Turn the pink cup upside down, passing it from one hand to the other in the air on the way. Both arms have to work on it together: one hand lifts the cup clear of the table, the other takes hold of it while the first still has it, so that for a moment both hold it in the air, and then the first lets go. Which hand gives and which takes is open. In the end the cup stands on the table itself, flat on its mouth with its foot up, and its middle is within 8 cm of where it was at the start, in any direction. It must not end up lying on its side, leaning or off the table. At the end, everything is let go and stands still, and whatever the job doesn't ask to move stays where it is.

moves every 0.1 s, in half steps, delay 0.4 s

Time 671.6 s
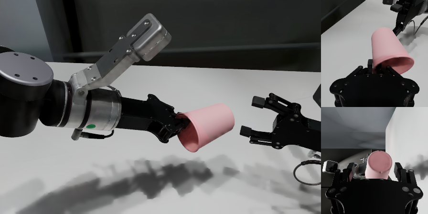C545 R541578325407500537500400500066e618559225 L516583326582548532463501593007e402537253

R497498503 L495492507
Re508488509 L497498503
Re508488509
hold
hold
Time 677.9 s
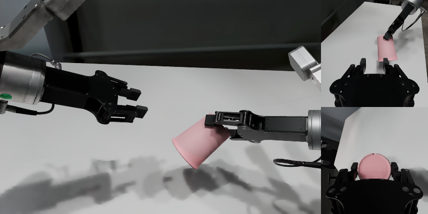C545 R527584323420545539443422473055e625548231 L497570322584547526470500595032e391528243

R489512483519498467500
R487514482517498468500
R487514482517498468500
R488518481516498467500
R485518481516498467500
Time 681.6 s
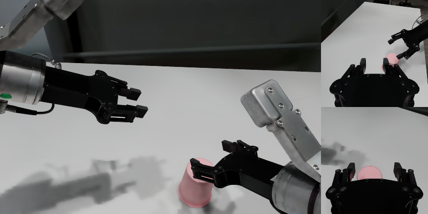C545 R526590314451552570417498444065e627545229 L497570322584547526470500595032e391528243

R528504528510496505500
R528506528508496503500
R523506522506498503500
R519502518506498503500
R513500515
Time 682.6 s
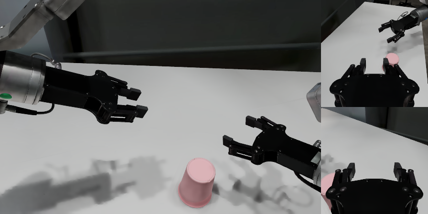C545 R539589326436529571426500433065e632538225 L497570322584547526470500595032e391528243

R503500503
hold
hold
hold
hold
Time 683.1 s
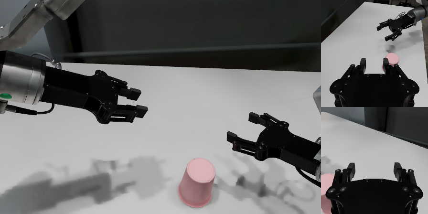C545 R542589329435526571426500432065e631539225 L497570322584547526470500595032e391528243

hold
hold
hold
hold
hold
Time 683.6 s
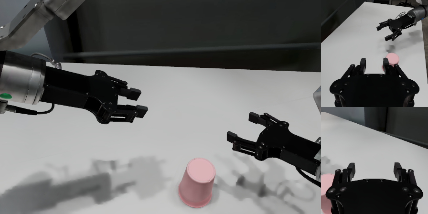C545 R542589329435526571426500432065e631539225 L497570322584547526470500595032e391528243

hold
hold
hold
hold
hold
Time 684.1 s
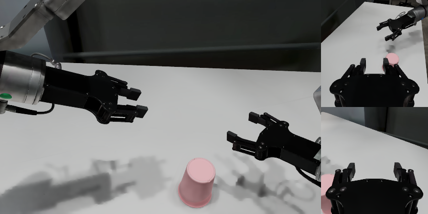C545 R542589329435526571426500432065e631539225 L497570322584547526470500595032e391528243

done
